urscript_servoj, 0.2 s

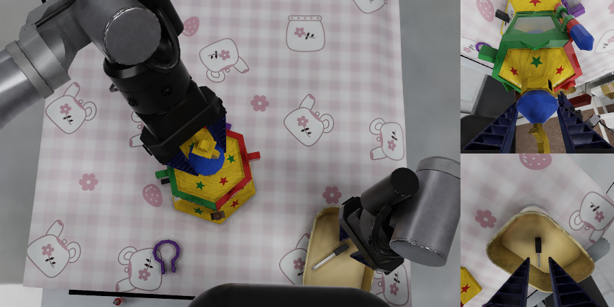R joints -32 -65 41 -133 -69 87 31, 203 -187 60, -8 9 -99, -82 -58 1, 29. L joints -82 51 -66 -82 118 87 -1, 323 55 185, -37 -34 -86, 67 -74 0, 54. Camera 162 15 968, 21 1 -98, 3 -100 0
servoj([-0.5670, -1.1339, 0.7224, -2.3280, -1.2072, 1.5238, 0.5416]) # right
rq_move(183) # right
servoj([-1.4354, 0.8880, -1.1454, -1.4296, 2.0666, 1.5112, -0.0184]) # left
rq_move(122) # left

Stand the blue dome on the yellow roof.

rq_move(180) # right
servoj([-1.4324, 0.8857, -1.1468, -1.4289, 2.0627, 1.5085, -0.0164]) # left
rq_move(221) # left
